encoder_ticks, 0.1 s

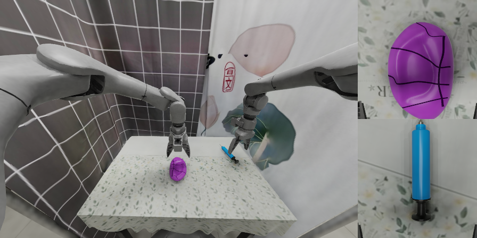R joints 70 -34 -150 -69 118 -67 12, 530 -354 112, -3 -1 -100, 30 -95 0, 119. L joints -63 22 126 -95 -3 -23 -58, 488 31 113, 8 0 -100, 0 100 0, 119. Base. Camera 44 23 614, 88 1 -48, 1 -100 -1
2847,1662,346,1267,3388,1288,2190,119,1332,2293,3477,968,2014,1786,1385,119,0,0,2048

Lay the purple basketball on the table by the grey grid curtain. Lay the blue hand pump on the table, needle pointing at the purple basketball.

2846,1661,346,1268,3388,1288,2190,119,1332,2294,3477,968,2015,1786,1384,119,10,1,2048
